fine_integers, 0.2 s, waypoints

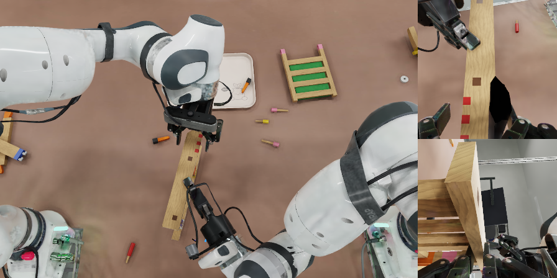R 110 78 183, 85 52 2, -1 -2 100, 13. L 218 69 185, -48 14 -87, 24 97 3, 72. Camera -82 7 1034, 35 2 -94, -1 -100 -2
11041,7756,18320,9035,15783,16254,1256,21764,6940,18496,-3108,-26066,-1212,7248

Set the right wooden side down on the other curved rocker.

11046,7766,18320,9040,15780,16254,28,21718,7022,18598,-3101,-26081,-1207,7284
